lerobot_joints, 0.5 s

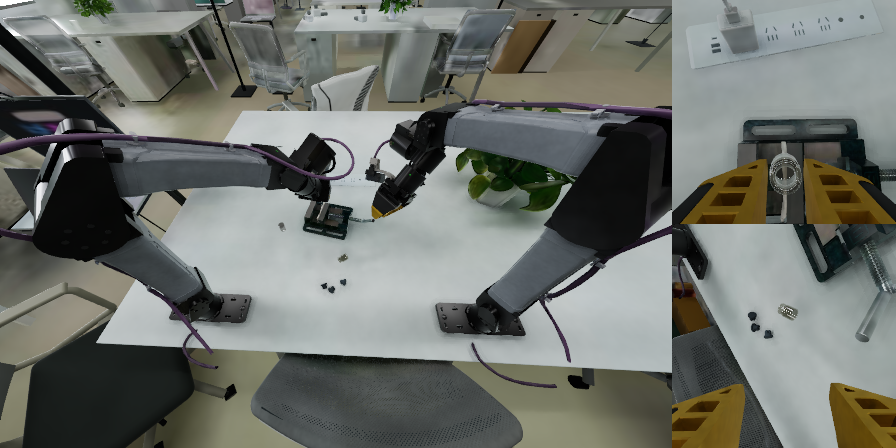R joints 31 104 85 -75 -40 -16, 221 -94 157, -37 53 -77, 58 -51 -63, 49. L joints -46 99 69 -28 -17 -29, 331 76 116, 57 -17 -81, -23 -97 4, 18. Camera -79 2 554, 55 4 -83, 4 -100 -2
{"right_j1.pos": 30.7, "right_j2.pos": 103.6, "right_j3.pos": 85.1, "right_j4.pos": -74.9, "right_j5.pos": -39.8, "right_j6.pos": -15.8, "right_grip.pos": 53, "left_j1.pos": -46.1, "left_j2.pos": 98.6, "left_j3.pos": 68.8, "left_j4.pos": -27.5, "left_j5.pos": -17.0, "left_j6.pos": -28.7, "left_grip.pos": 20}

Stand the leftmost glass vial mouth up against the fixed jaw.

{"right_j1.pos": 38.9, "right_j2.pos": 95.2, "right_j3.pos": 79.5, "right_j4.pos": -68.3, "right_j5.pos": -29.7, "right_j6.pos": -30.5, "right_grip.pos": 54, "left_j1.pos": -46.0, "left_j2.pos": 100.1, "left_j3.pos": 68.3, "left_j4.pos": -27.4, "left_j5.pos": -18.5, "left_j6.pos": -28.6, "left_grip.pos": 15}
